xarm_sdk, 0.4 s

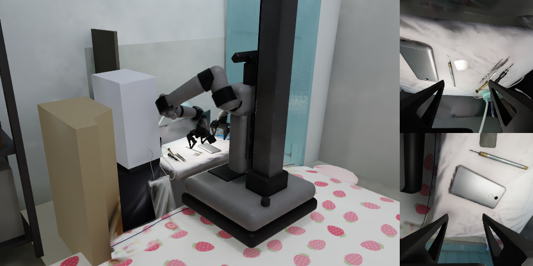R 386 -191 145, 6 14 -99, 94 31 10, 69. L 376 -9 144, 30 2 -95, -14 99 -2, 89. Camera -1073 1162 894, 72 -60 -34, -64 -77 0
right.set_servo_cartesian([385.7, -191.3, 145.3, 174.2, -6.4, 109.0])
right.set_gripper_position(654)
left.set_servo_cartesian([375.8, -8.9, 144.0, -178.6, 17.3, -171.6])
left.set_gripper_position(843)

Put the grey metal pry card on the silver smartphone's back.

right.set_servo_cartesian([387.7, -128.4, 136.3, 176.0, -4.6, 108.0])
right.set_gripper_position(662)
left.set_servo_cartesian([358.2, 58.1, 155.0, -179.3, 16.2, -164.8])
left.set_gripper_position(850)
